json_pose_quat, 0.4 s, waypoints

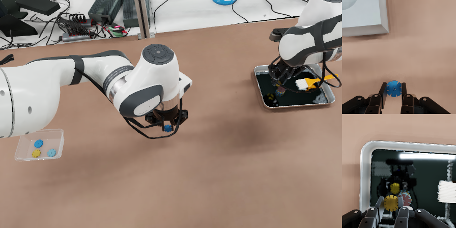R 599 -478 59, 3 4 -100, 3 -100 -4, 28. L 462 -45 59, 3 -1 -100, -8 -100 1, 27. Camera 57 -42 799, 52 -2 -85, -11 -99 -4
{"right": {"position": [0.599, -0.478, 0.059], "rotation": [0.018, -1.000, -0.015, -0.014], "gripper": 0.028}, "left": {"position": [0.462, -0.045, 0.059], "rotation": [0.006, 0.999, -0.039, 0.018], "gripper": 0.027}}

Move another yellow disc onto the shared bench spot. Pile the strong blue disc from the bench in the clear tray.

{"right": {"position": [0.535, -0.318, 0.071], "rotation": [0.015, -1.000, -0.008, -0.001]}, "left": {"position": [0.466, 0.141, 0.092], "rotation": [0.002, 0.999, -0.043, 0.000], "gripper": 0.009}}
